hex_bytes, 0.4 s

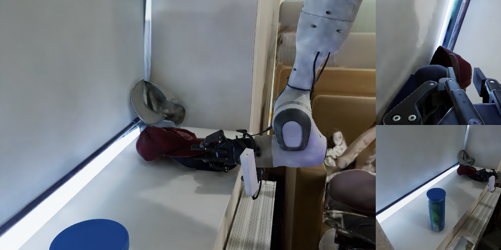R 27 350 848, -94 14 30, -21 -95 -21, 28. Camera 420, 0 30 95, 100 0 0

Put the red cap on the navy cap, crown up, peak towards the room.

8007FA7FE800800800AC1
